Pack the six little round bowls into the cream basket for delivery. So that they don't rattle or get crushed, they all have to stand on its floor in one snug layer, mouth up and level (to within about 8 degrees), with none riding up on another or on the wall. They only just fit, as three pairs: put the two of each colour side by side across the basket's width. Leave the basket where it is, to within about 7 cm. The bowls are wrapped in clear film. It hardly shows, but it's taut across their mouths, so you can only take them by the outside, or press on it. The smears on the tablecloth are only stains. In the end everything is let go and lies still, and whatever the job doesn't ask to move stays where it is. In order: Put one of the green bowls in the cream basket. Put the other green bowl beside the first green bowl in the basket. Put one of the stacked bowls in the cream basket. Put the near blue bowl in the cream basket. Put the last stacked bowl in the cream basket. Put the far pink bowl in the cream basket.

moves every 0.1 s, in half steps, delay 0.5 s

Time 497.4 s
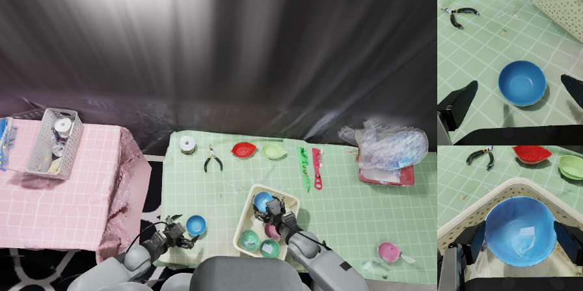C569 R544853332469569566590499543081e618757219 L475857308552568552569502428101e388743224

R501516506 L507536513
R499504506500500500514 L502520506500500502460
R500502502500500500508 L504506502500500500460
R500500500500500500505 L504500500500500500469
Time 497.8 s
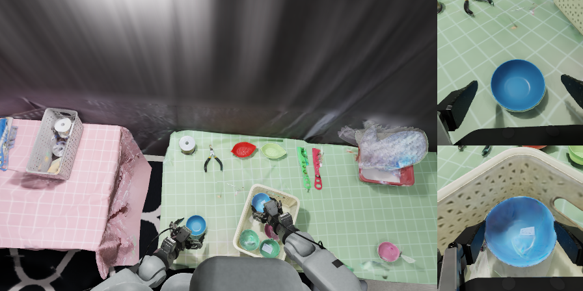C569 R543864333470569566590499543081e613762221 L479863309541568561583501444101e395751218

L504500498500500500480
L504500498500500500480
L504500498500500500480
hold
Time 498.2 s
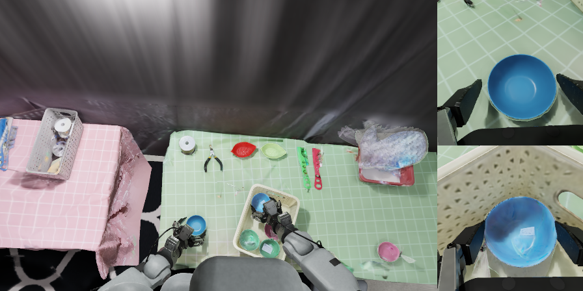C569 R543867334470569566591499542085e612763222 L479869311539568562584501446087e400756219

hold
R505480488
R512458475
R528446474 L500488500
R537440481e539460465 L500476500
R543440486e537458467 L498470504
R552430480500504502512 L504454506500502500490
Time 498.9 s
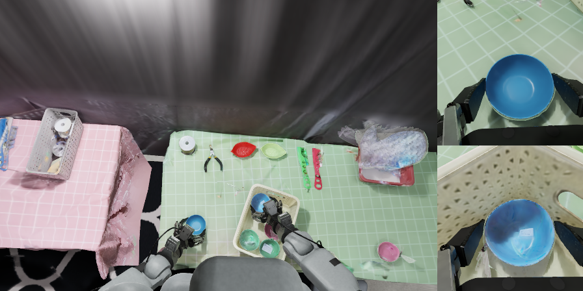C569 R543866333470569566590499543088e613762222 L479869311539568563584501446081e400756219

R562422475500506502512 L513440507
R562440475502506500509 L533436511502506498490e491490491
R556460475502506500500 L549440510502508498490e501500494
R560482471500508500500 L553446512502508498490
